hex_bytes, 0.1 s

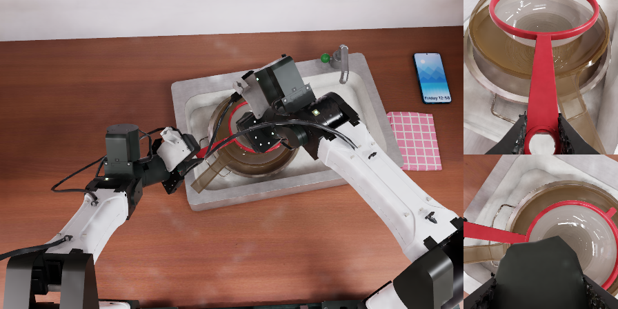R 39 697 348, -36 85 39, 75 2 66, 47. L -83 790 316, 73 52 45, 51 3 -86, 15. Camera 909, -1 93 38, 100 1 0

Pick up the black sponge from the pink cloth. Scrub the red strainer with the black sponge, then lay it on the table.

7AF87E7EB7CD820845EFA80E7FE7F8800800800FFF
